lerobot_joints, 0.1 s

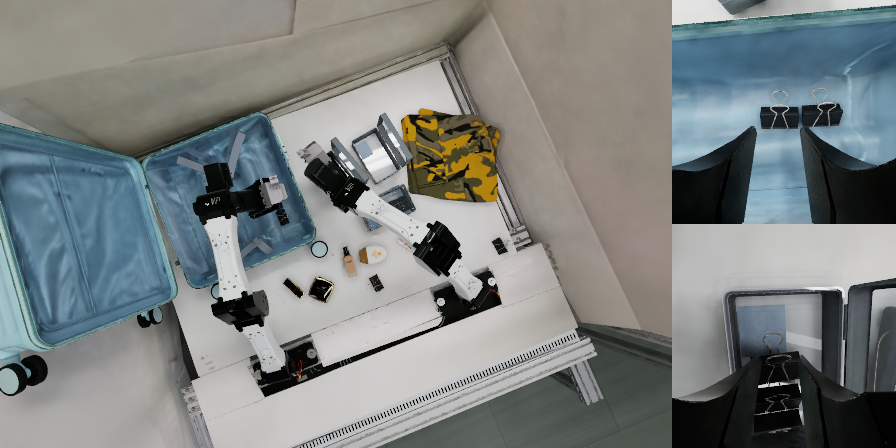R joints 33 137 116 -33 17 8, 506 -35 49, 63 5 -78, 27 -95 16, 34. L joints -8 142 142 -81 42 85, 486 154 116, 1 -68 -74, -99 7 -8, 39. Camera 278 28 1061, 7 -3 -100, -36 -93 0
{"right_j1.pos": 32.9, "right_j2.pos": 137.4, "right_j3.pos": 116.0, "right_j4.pos": -32.9, "right_j5.pos": 17.0, "right_j6.pos": 8.4, "right_grip.pos": 36, "left_j1.pos": -7.8, "left_j2.pos": 142.3, "left_j3.pos": 141.6, "left_j4.pos": -81.3, "left_j5.pos": 42.1, "left_j6.pos": 84.7, "left_grip.pos": 41}

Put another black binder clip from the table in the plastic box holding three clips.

{"right_j1.pos": 32.9, "right_j2.pos": 137.1, "right_j3.pos": 116.6, "right_j4.pos": -33.4, "right_j5.pos": 16.7, "right_j6.pos": 8.3, "right_grip.pos": 36, "left_j1.pos": -7.8, "left_j2.pos": 142.3, "left_j3.pos": 141.6, "left_j4.pos": -81.3, "left_j5.pos": 42.1, "left_j6.pos": 84.7, "left_grip.pos": 42}
